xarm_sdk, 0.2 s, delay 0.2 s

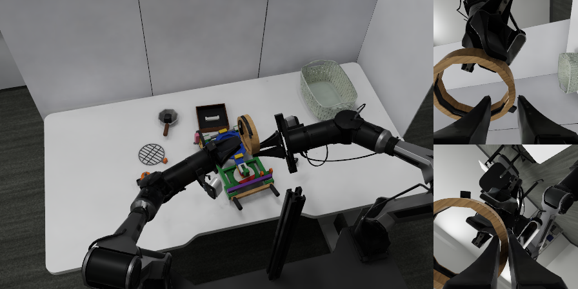R 146 4 350, 4 97 -22, -70 -13 -70, 8. L 179 51 344, 33 -94 8, 21 -1 -98, 25. Camera -433 230 1231, 57 -12 -81, -21 -98 0
right.set_servo_cartesian([146.4, 4.1, 350.4, -107.4, 42.7, -14.6])
right.set_gripper_position(70)
left.set_servo_cartesian([179.4, 50.9, 343.8, -85.1, 10.9, -159.5])
left.set_gripper_position(216)

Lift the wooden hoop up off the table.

right.set_servo_cartesian([146.4, 4.3, 350.9, -107.4, 42.6, -14.6])
right.set_gripper_position(0)
left.set_servo_cartesian([170.8, 64.6, 339.0, -86.0, 11.4, -160.4])
left.set_gripper_position(221)
